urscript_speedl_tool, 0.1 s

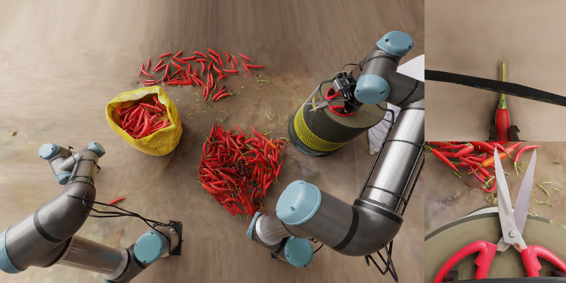R 467 764 421, 0 100 0, -25 0 97, 88. L -754 1115 245, 0 100 0, -100 0 5, 12. Camera 1131, -5 94 32, 100 6 0

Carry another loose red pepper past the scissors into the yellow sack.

speedl(in_tool([0.000, 0.000, 0.000, 0.00, 0.00, 0.00]), a=5) # right
rq_move(0) # right
speedl(in_tool([0.003, -0.017, -0.075, 0.00, 0.00, 0.00]), a=5) # left
rq_move(254) # left
